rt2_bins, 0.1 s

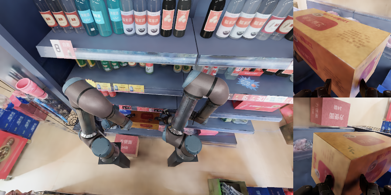R 300 -103 -406, 41 58 -70, -1 77 64, 54. L 344 145 -405, 51 -59 -62, 3 73 -68, 54. Camera -196 -11 729, 55 1 -83, -2 -100 -2

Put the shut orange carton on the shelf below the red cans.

0 128 126 128 128 128 128 98 128 127 128 128 128 128 98
